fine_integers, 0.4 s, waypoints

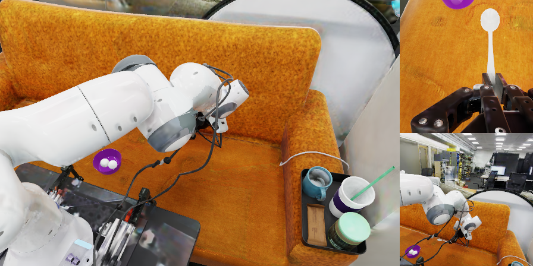R 556 -80 135, -32 61 -72, 95 26 -20, 12. Camera -74 -383 1065, 57 20 -79, 33 -94 0
55579,-7979,13541,-15414,-18590,-3743,1211

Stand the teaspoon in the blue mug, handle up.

55982,-8361,14355,-15312,-18705,-3973,0
